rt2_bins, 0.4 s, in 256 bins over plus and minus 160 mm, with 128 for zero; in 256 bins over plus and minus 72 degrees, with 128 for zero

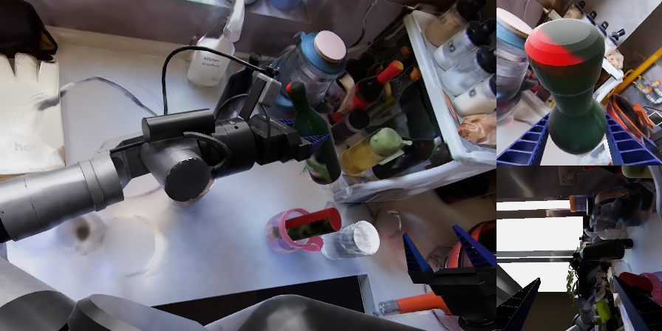R 279 -237 272, 74 67 5, 3 5 -100, 100. L 420 -1 235, 60 -80 -3, -60 -47 65, 65. Camera 63 243 709, 44 -25 -86, 19 -91 36

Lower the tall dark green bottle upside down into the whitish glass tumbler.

0 170 197 144 123 106 134 1 120 146 180 71 152 147 195
